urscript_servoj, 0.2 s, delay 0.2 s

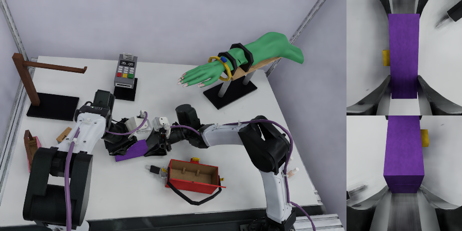R joints 36 130 73 21 -62 -31, 316 98 24, -20 94 -27, 98 21 -1, 36. L joints -11 92 60 -40 36 60, 299 179 73, 13 -60 -79, -98 -21 1, 36. Camera -118 200 859, 56 -21 -80, -11 -98 18
servoj([0.6224, 2.2614, 1.2672, 0.3687, -1.0759, -0.5446]) # right
rq_move(151) # right
servoj([-0.1848, 1.6079, 1.0434, -0.7026, 0.6263, 1.0512]) # left
rq_move(152) # left

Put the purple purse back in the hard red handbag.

servoj([0.6241, 2.2594, 1.2631, 0.3731, -1.0746, -0.5426]) # right
rq_move(110) # right
servoj([-0.1813, 1.6083, 1.0442, -0.7051, 0.6272, 1.0552]) # left
rq_move(255) # left
